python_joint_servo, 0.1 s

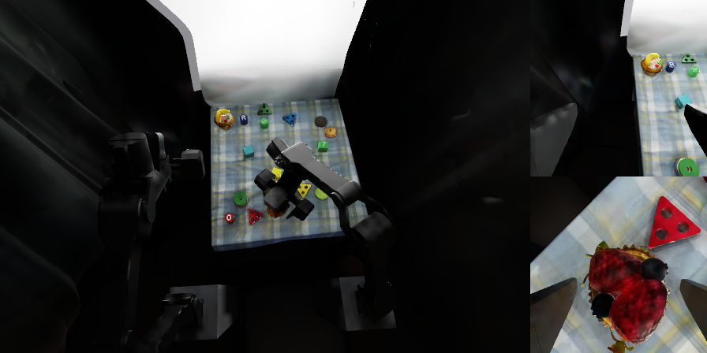R joints 30 122 89 -65 -23 -108, 286 -11 38, -30 28 -91, 69 72 -1, 85. L joints 0 71 74 -44 0 0, 358 250 291, 76 1 -64, 0 -100 -1, 86. Camera 51 33 875, 38 -1 -93, -5 -100 -1
right.servo_j([0.517, 2.127, 1.548, -1.131, -0.401, -1.891])
right.gripper.move(0.085)
left.servo_j([0.005, 1.236, 1.300, -0.761, -0.006, 0.006])
left.gripper.move(0.086)

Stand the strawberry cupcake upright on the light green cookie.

right.servo_j([0.517, 2.131, 1.536, -1.115, -0.401, -1.889])
right.gripper.move(0.080)
